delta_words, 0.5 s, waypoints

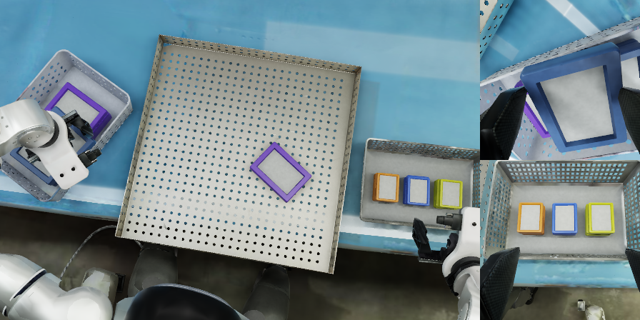R 330 827 54, 4 78 62, 100 3 -9, 85. L -294 858 191, 4 100 4, -86 5 -51, 70. Camera 966, 0 98 19, 100 0 0

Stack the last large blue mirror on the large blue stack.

R right 0 tipaway 0 open 1 L left 40 down 13 near 6 tipnear 1 ccw 4 tipleft 2 close 19
